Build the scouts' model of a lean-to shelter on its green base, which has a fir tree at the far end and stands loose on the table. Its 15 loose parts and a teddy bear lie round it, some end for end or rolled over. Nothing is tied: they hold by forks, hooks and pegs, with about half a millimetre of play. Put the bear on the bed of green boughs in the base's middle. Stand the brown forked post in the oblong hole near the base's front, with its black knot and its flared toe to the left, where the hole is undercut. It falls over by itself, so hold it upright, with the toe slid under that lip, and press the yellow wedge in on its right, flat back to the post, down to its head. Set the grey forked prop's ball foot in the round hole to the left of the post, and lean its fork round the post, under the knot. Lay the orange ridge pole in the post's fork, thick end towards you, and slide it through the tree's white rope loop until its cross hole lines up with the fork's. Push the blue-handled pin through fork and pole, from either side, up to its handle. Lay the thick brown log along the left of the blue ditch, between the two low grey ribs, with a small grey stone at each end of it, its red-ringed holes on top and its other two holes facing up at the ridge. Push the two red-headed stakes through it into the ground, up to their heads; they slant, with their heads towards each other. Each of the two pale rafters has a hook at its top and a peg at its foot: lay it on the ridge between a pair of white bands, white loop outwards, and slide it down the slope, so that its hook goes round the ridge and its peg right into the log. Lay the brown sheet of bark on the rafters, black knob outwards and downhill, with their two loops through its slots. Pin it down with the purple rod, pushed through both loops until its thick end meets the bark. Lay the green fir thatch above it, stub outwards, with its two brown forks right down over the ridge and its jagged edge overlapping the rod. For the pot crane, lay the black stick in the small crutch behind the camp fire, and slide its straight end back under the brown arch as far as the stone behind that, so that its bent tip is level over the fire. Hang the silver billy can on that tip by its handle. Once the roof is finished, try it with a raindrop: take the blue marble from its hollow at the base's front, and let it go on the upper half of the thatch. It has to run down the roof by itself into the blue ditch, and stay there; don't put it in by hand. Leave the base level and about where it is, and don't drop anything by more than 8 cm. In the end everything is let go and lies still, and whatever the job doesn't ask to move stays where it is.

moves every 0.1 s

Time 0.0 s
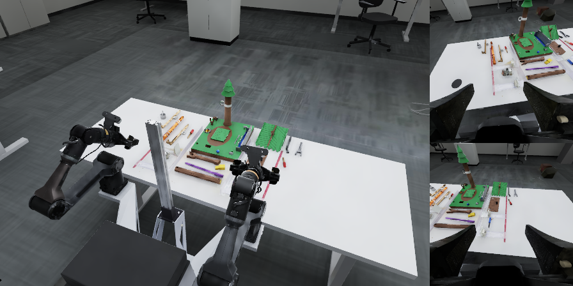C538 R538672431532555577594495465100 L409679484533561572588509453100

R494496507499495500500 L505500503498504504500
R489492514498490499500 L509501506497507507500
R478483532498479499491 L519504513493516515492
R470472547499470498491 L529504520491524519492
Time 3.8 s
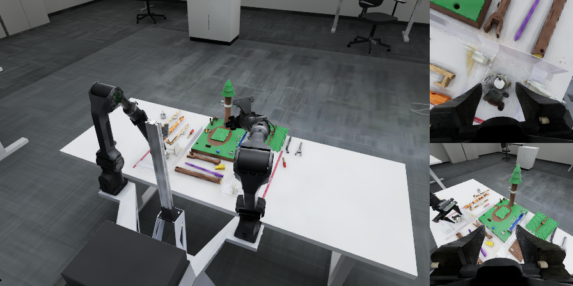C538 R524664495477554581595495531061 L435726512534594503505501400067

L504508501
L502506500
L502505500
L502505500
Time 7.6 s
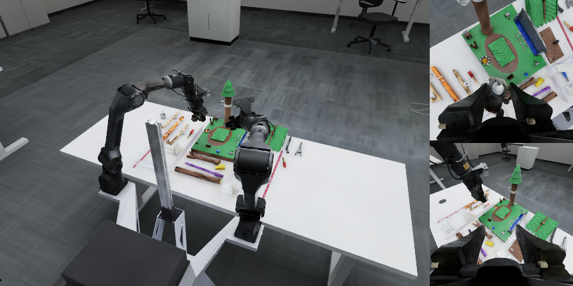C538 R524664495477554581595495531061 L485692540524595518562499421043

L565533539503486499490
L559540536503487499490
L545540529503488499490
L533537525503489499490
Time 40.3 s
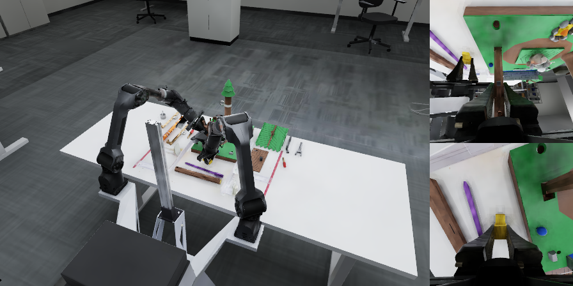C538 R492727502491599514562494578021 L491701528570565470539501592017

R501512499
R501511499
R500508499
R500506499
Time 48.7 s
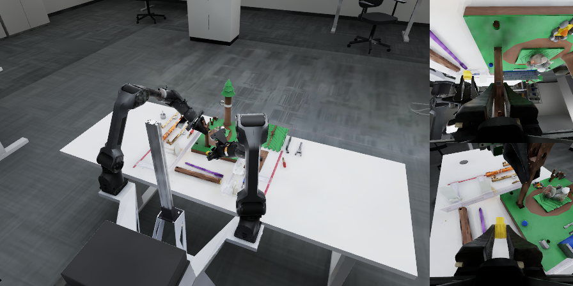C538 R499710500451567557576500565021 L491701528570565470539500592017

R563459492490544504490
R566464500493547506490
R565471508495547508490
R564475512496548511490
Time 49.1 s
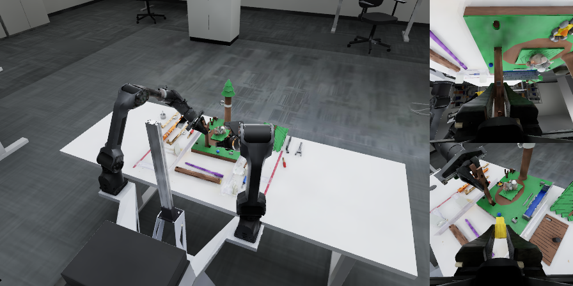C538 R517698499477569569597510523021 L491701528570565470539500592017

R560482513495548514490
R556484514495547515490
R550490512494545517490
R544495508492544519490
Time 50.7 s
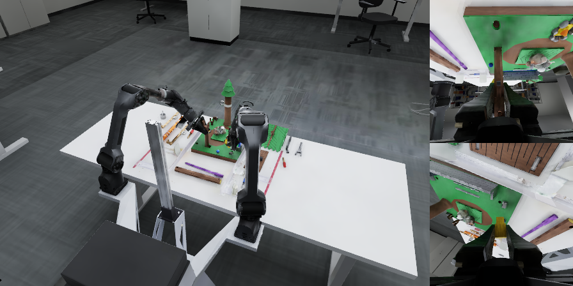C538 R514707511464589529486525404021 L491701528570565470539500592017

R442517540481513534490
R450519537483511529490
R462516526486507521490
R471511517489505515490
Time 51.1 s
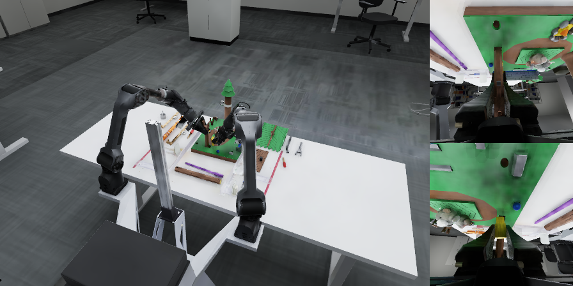C538 R498714524443579522470504405021 L491701528570565470539500592017

R483504507493502509490
R490499501495500505490
R495496497497499503490
R497496496497499502490
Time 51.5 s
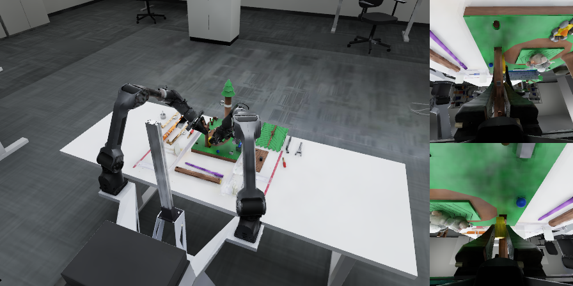C538 R496716526439577520468500405021 L491701528570565470539500592017

R497496496498499502490
R497496496498499502490
R498497497
R499497498
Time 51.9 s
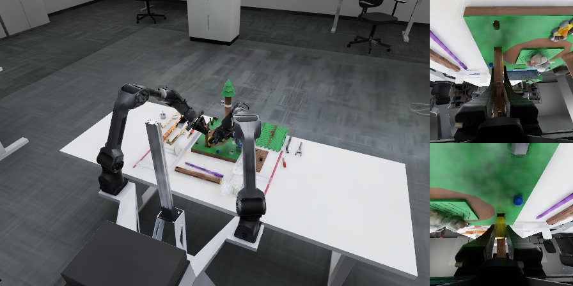C538 R495715525438576518469498405021 L491701528570565470539500592017

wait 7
R501501501
R501502501
R501503501
R501505500500501500490
R501504500
R501504500
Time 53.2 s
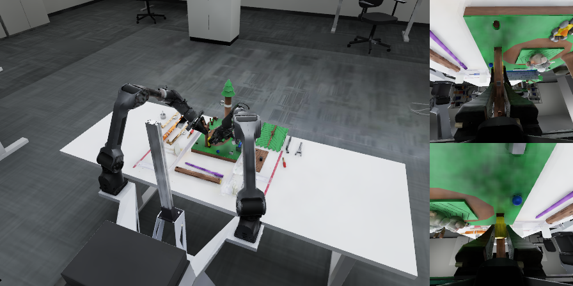C538 R495715525438576518468497405021 L491701528570565470539500592017

R501504500
R501505500
R501506500
R501506500
R501506501
R501507501
R501509501
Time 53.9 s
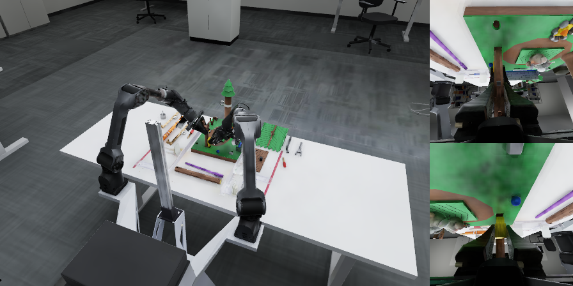C538 R495715525437576518468496405021 L491701528570565470539500592017

R501510501
R501511501
R501512501
R501512501
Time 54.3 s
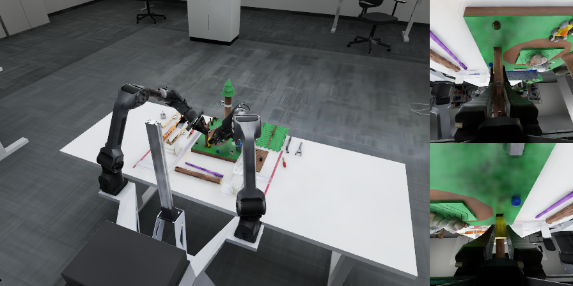C538 R495715525437575518468496405021 L491701528570565470539501592017

R501512501
R501512501
R501511501
R501511501
R501511501
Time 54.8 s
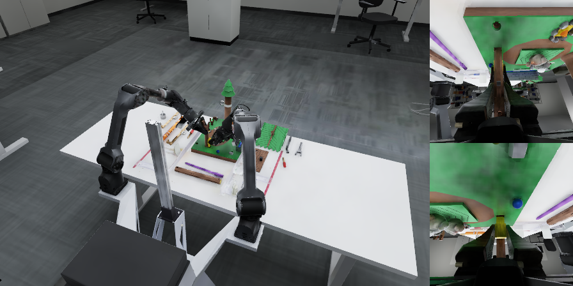C538 R495718525437576519468496405021 L491702528570565470539501592017

R500508500
hold
R499496499
R499495499
R500496499
R500496500
R500496500
R500496500
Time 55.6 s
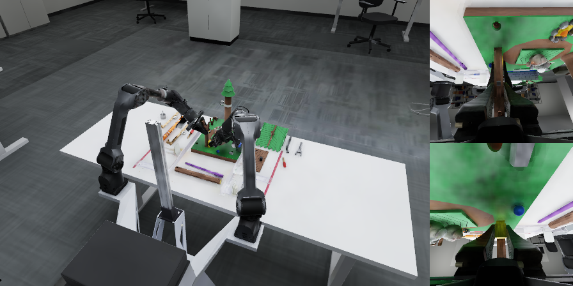C538 R495720525438576519467496406021 L491702528570565470539501592017

R500497500
R500497500
hold
hold
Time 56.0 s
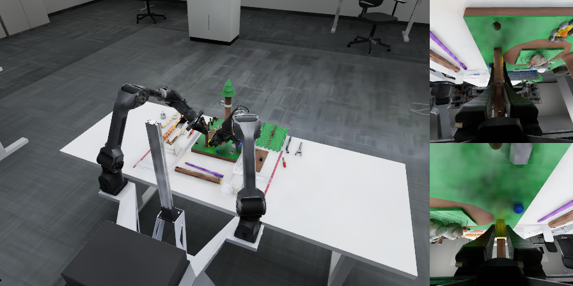C538 R495719525438576519467497405021 L491702528570565470539501592017

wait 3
R500503500
R499506501
R499509501
R499512501
R499512501
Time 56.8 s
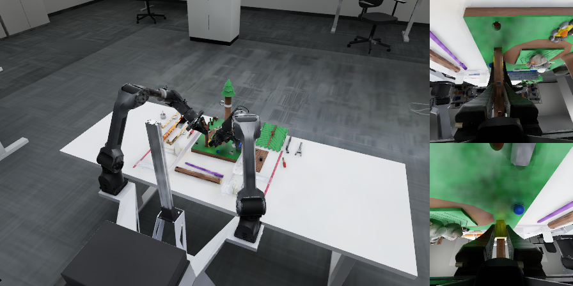C538 R495720525438576518468497405021 L491702528570565470539501592017

R499513501499501499490
R498514500
R498513500
R499511500 L500500500500500500517
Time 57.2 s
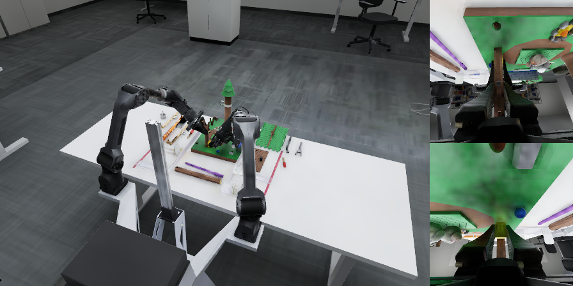C538 R495721525438576518468497405021 L491702528570565470539501592019

R500510500 L500500500500500500517
R500510500 L500500500500500500514
R499509500
R499508500 L501500502
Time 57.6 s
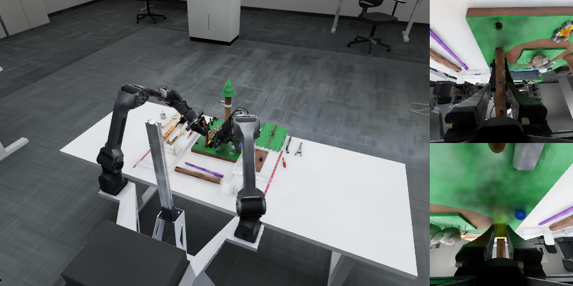C538 R495722525438577518468497405021 L491702527570565469540501592033

R500507500 L501500502
R500505500 L501500502
R500505500 L501500502
R500505500 L501500502
R500505500 L501500502
R501504500
R501504500
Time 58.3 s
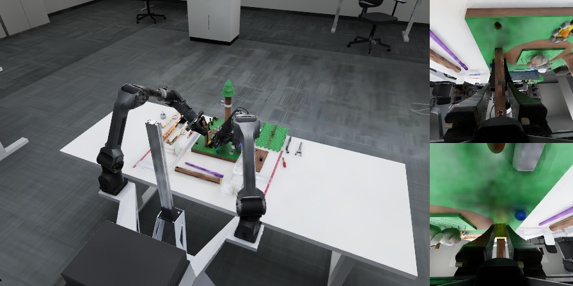C538 R495722525438576518468497405021 L491702527570565470539501592033

R501504500
R501504500
R501504500
R500503500
R500503500
R501504500
R501504500
R501504500
R501499500 L494493503
R502495500 L487486506500499500500
R502496500500500500518 L476474508504500498500
R502496500500500500518 L468464508507502497500
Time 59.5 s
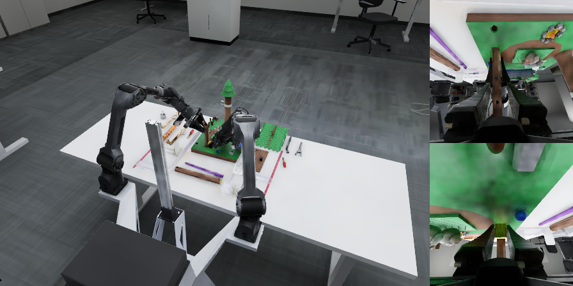C538 R495722525438576518468497405030 L488697530572564473537498593033

R508488497500499500515 L467458502516508494500
R515478494 L469456495524512491500
R530465491502499497500 L471456487532516489505
R543453489505498494500 L472455484536517489505
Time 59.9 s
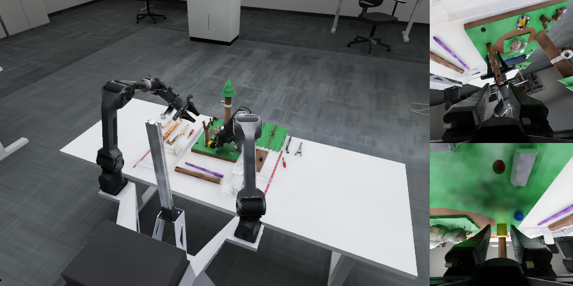C538 R500719525440577520466498406038 L478682530576563482546468583037

R560446488511497486500 L473457482538517489505
R571445487515496479500 L474458481539516490500
R582451486517495472500 L476464480540516492500
R588457488518494468500 L478468480541516494500
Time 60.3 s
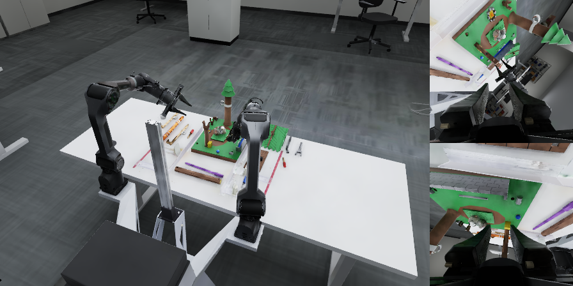C538 R521705521456585529471518406038 L469668523581559495553433551040

R593468490518494464500 L481475482541515496505
R596476491518493462500 L483480484542515498505
R596482492516490459500 L487486487542514500505
R596485493515487457500 L490489489542514501500
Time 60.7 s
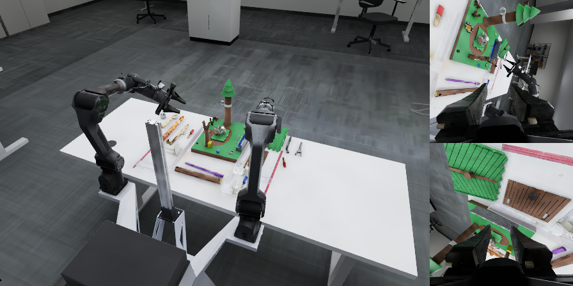C538 R551702518489590543490542410038 L464662517583556507556417506046

R591484493512484456500 L493493493542515504500
R586483493510483455500 L495496495542515506500
R577479491508480455500 L497500498542515508506
R569476490507478456500 L498503500541515510506
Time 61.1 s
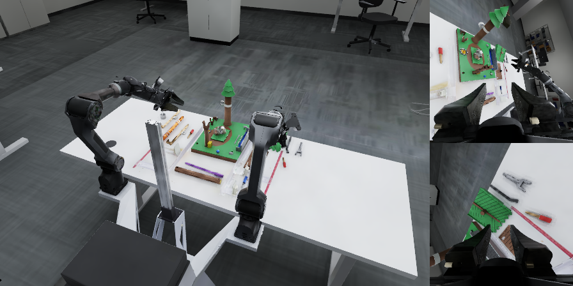C538 R577702515519583552528546416038 L462661516582554519557429459051

R559475491506476457500 L501504503541515511505
R551476492505475457500 L502505505540515513500
R542488498504473458500 L504507506540515514500
R536499504503472460500 L505507507539515515500
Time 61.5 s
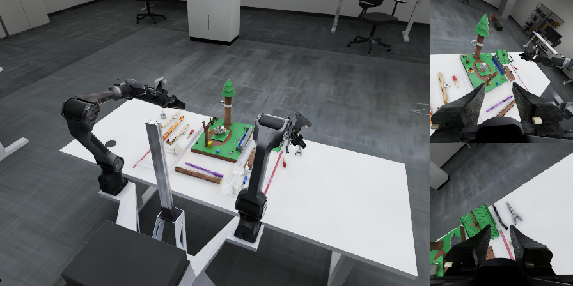C538 R593701513535569564567529432038 L463663519579553529553461425054

R540521504502476463500 L504507507535514515505
R545539500501479466500 L504506506530512514505
R532542504502482470500 L502506504522509511500
R515537511503483474500 L501506503516507508500
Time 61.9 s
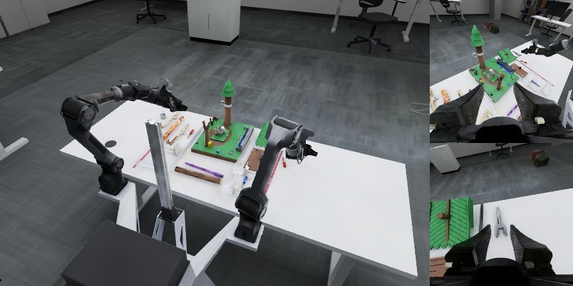C538 R605718514539556573586505450038 L465663521577553535545494411059

R506519518503488482500 L500506502509504505500
R507506522503493488500 L499506501505502504500
R508493521503496493500 L500505500
R507488517503498495500 L499505499
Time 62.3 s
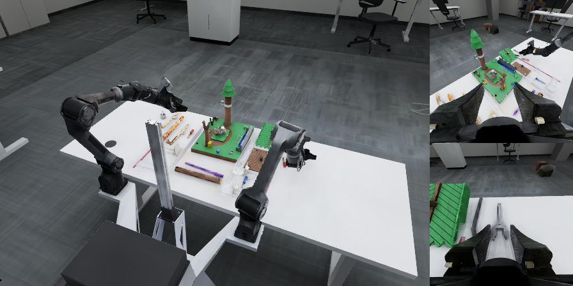C538 R605726518538552576590497457038 L465663522577552537542501409059

R505486512503498496500 L499505499
R504486508502499497500 L499505500
R503486506502499497500 L499504500
R504486506502499497500 L499503500
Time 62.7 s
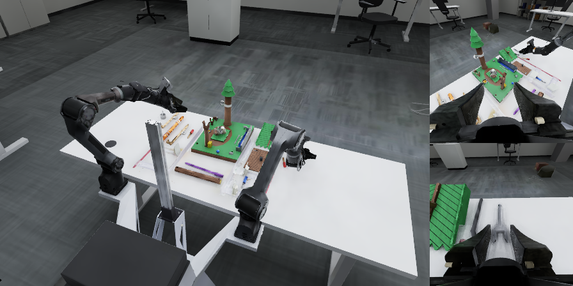C538 R606726519538552577590497457038 L464664522576553537542502409059

R504485506502499497500 L500502500
R504485506502499497500 L500502500
R503488504
R502490503
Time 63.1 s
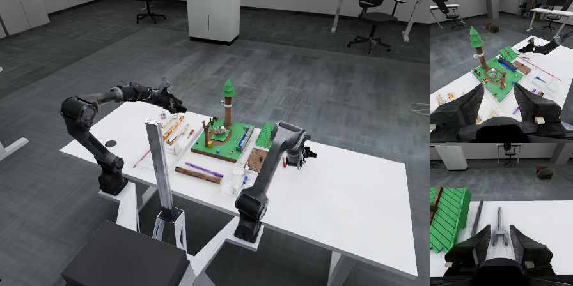C538 R606724520539550578590496457038 L464665521576554537543502410059

R501493501
R501496500
R500500500
hold
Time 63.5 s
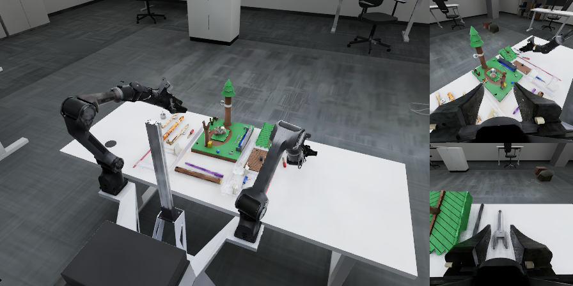C538 R606722521539549578591496458038 L464665521576554537543502410059

hold
hold
hold
hold
R502505506
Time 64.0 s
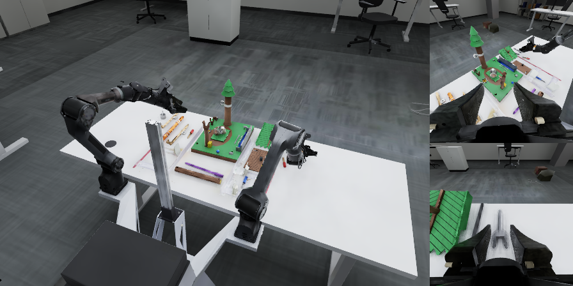C538 R607722521539549578591495458038 L464665521576554537543502410059

R504509512499499500500
R505512514
R503514511
R502513509
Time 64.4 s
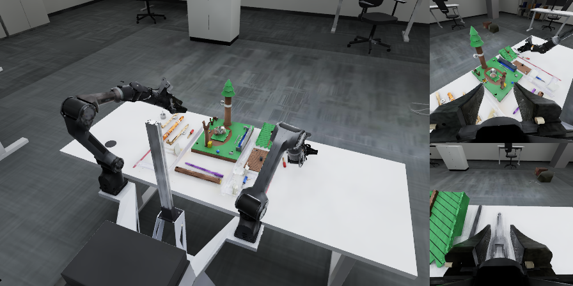C538 R609724525539549578591494459038 L464665521576554537543502410059

R501511508
R501510507
R501510507
R501509504
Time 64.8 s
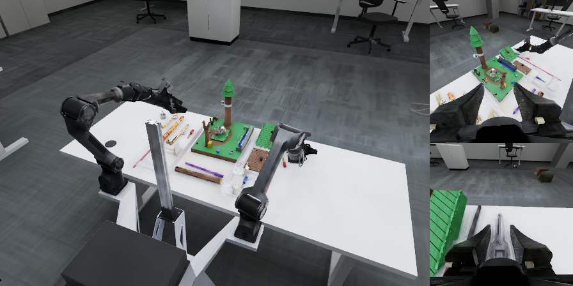C538 R609726528539549578591493459038 L464665521576554537543502410059

R501508504
R501508504
R500507503500500502480
R499506501500500502480
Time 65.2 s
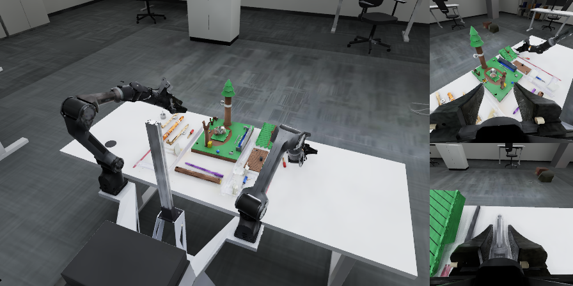C538 R610727529539549578591494459025 L464665521576554537543502410059

R498505500500500502489
R499504500
R499505500
R499505500
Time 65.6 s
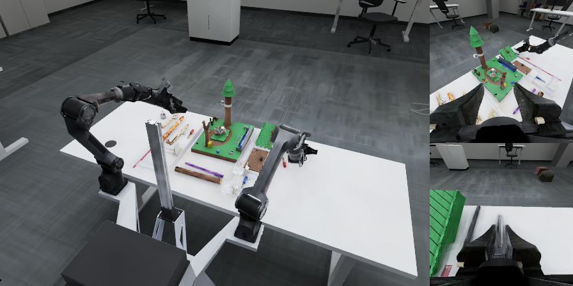C538 R610728529538549578591494459019 L464665521576554537543502410059

R499504499500500501482
R499502500500500501482
R499501500500500500493
R499504498
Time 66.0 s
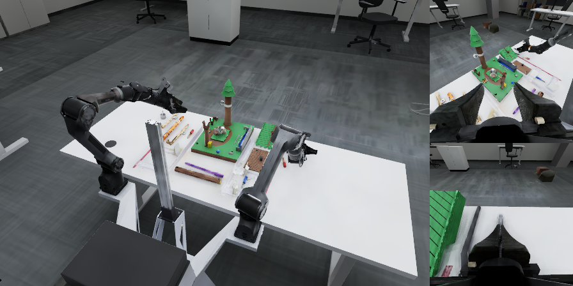C538 R610727529538549579591495459000 L464665521576554537543502410059

R499503498
R500503498
R500503499
R500503499
R499503499
R500502499
R500502499
R499502499
R499502499
R500502499
R499502499
R499502499
R499502499
R500502499
hold
R499495499
R499489499
R499490499499500500537
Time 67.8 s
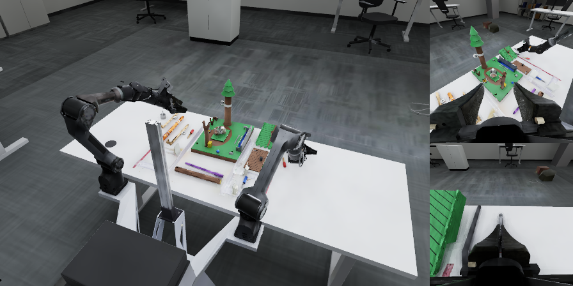C538 R609727529538550578591495459005 L464665521576554537543502410059

R500491500500500500537
R501491502501500500527
R502487504503500499507
R502484506504500498500
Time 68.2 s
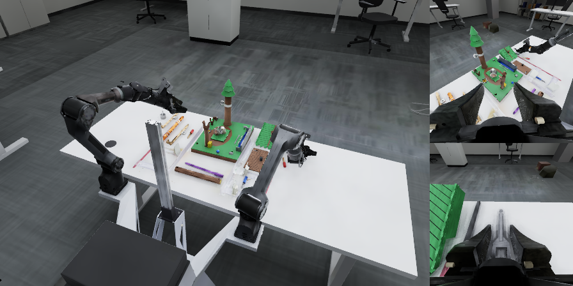C538 R609729527537553576591495459037 L464665521576554537543502410059

R502484506504499498500
R502485506504499498500
R501485498503500499500
R500486492503501499500
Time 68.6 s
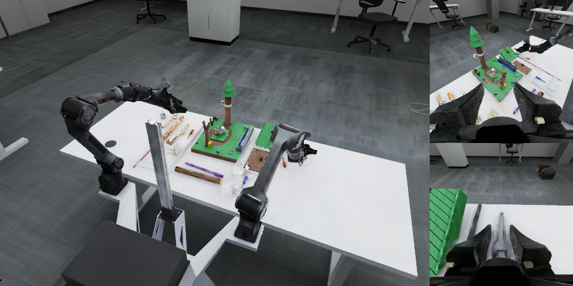C538 R609726528537551577591495459037 L464665521576554537543502410059

R498489487
R498494489
R500496489
R502496490
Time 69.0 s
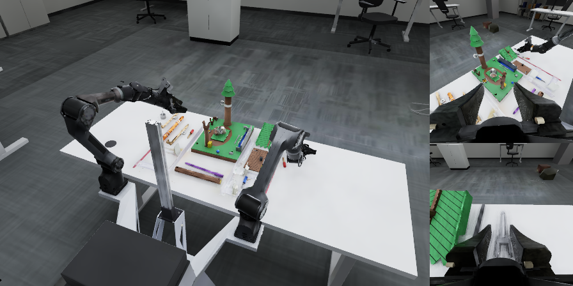C538 R606724525537551578591496459037 L464665521576554537543502410059

R502495489
R502496489
R501496489
R501496490
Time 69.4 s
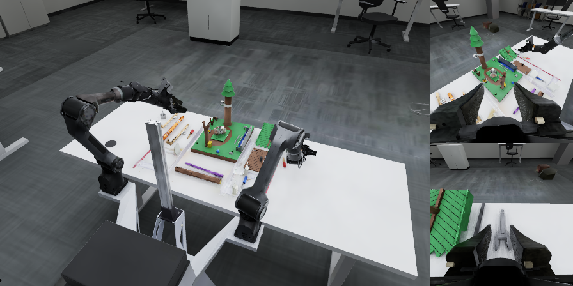C538 R606723522537551578591496459037 L464665521576554537543502410059

R502497493
R503497495
R503498497
R503498497
R503499497
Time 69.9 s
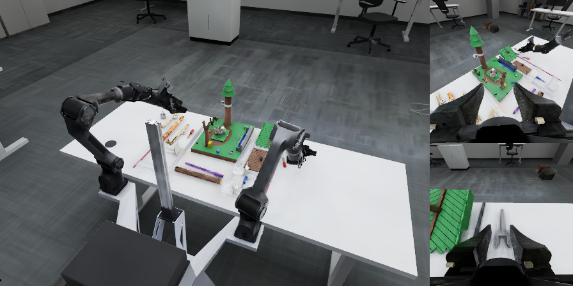C538 R605723521537551578591496459037 L464665521576554537543502410059

R503499497
R503499498
R503499498
hold
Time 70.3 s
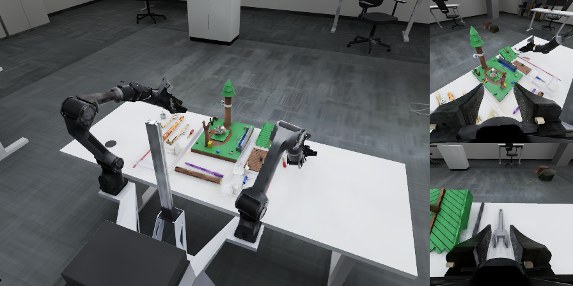C538 R606723521538550578591495459037 L464665521576554537543502410059

hold
hold
hold
R509496499498505497500
R519492497495508494500
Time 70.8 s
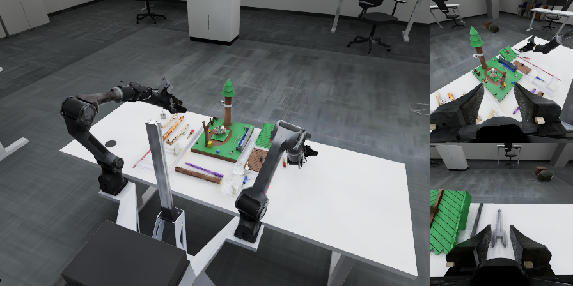C538 R608722520541550577590493457037 L464665521576554537543502410059

R534483491488515491500
R545477486483519490500
R534478488481516497500
R518483493481511504500
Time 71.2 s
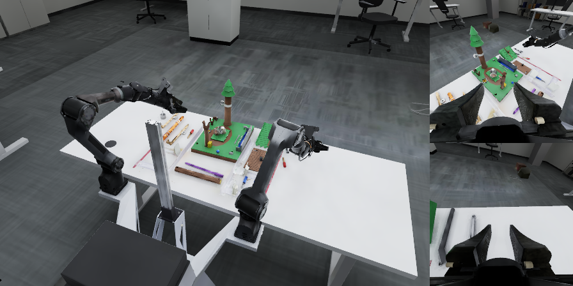C538 R622714515559556558578477443037 L464665521576554537543502410059

R489498509483499515500
R467510523486489522500
R458515531493484524500
R457515532497483521500
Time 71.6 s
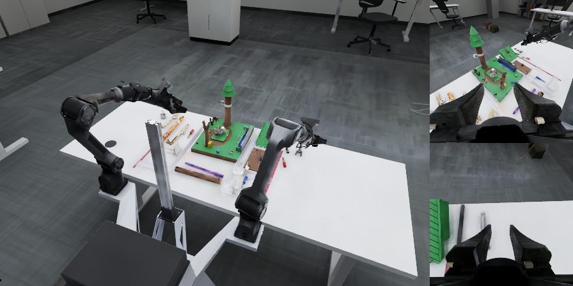C538 R616714521543573553586485451037 L464665521576554537543502410059

R469518529499487514500
R481520526500491509500
R489517519500495505500
R491514514500496503500
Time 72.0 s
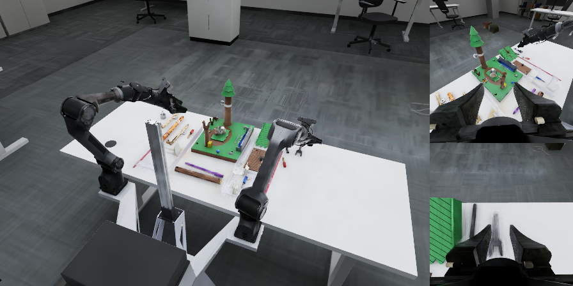C538 R612719527533576556590493457037 L464665521576554537543502410059

R491509510500497503500
R492505508500497502500
R492503507500497502500
R492503506500497502500
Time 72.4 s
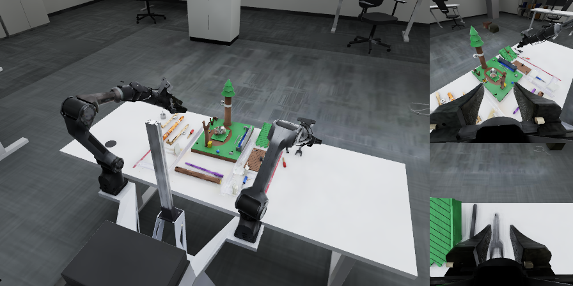C538 R612720528533576557590493457037 L464665521576554537543502410059

R492504506500497502500
R492504505499498503500
R493503504499498502500
R495502503
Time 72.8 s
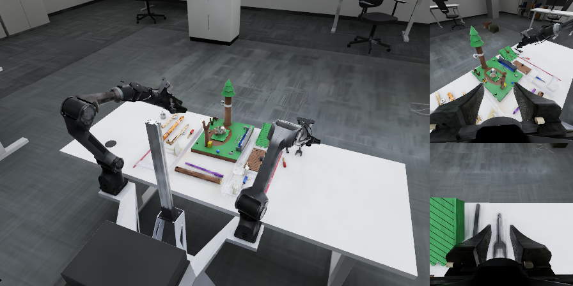C538 R610720529530576557591495459037 L464665521576554537543502410059

R498501501
hold
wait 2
R502506505
R504511509
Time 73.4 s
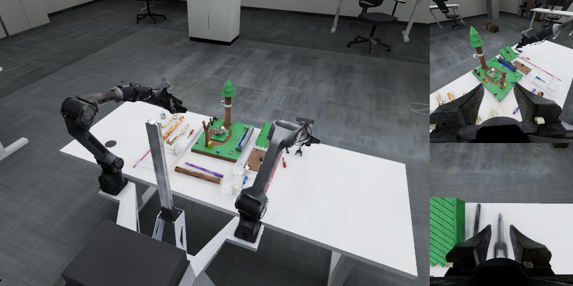C538 R610721530530576557591494460037 L464665521576554537543502410059

R505514511
R504513509
R503510508
R503508506
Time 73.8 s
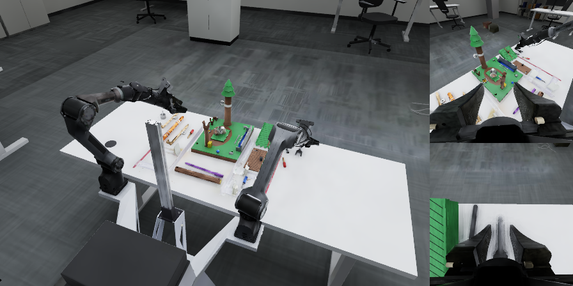C538 R612726533530577557591494460037 L464665521576554537543502410059

R502507506
R502506506
R501504504
R501504504
